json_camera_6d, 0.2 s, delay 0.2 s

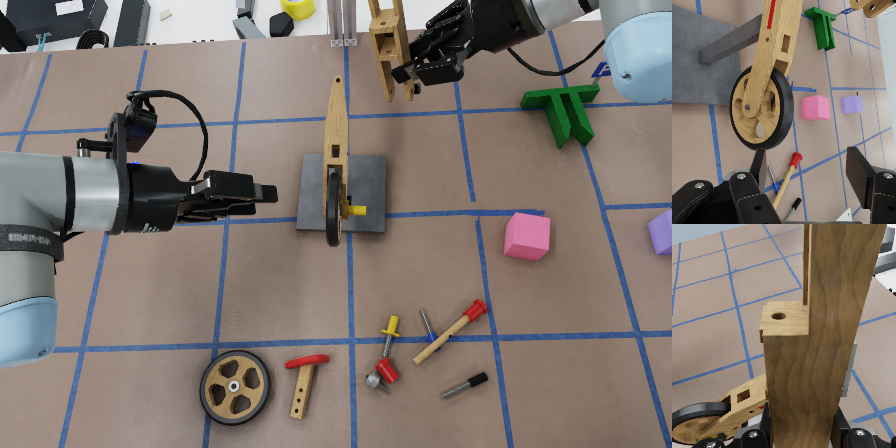R 92 -217 609, -73 18 66, 26 -83 50, 39. L -99 -30 578, 79 -2 61, 60 -22 -77, 58. Camera 801, -6 -41 -91
{"right": {"position": [0.092, -0.217, 0.609], "rotation": [-0.635, -0.535, -0.557, 0.257, -0.827, 0.501], "gripper": 0.039}, "left": {"position": [-0.099, -0.030, 0.578], "rotation": [-0.146, -0.976, 0.164, 0.595, -0.219, -0.773], "gripper": 0.058}}

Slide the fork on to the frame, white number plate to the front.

{"right": {"position": [0.057, -0.272, 0.694], "rotation": [-0.582, -0.224, -0.782, 0.128, -0.975, 0.184], "gripper": 0.000}, "left": {"position": [-0.099, -0.030, 0.578], "rotation": [-0.146, -0.976, 0.163, 0.596, -0.219, -0.773], "gripper": 0.058}}
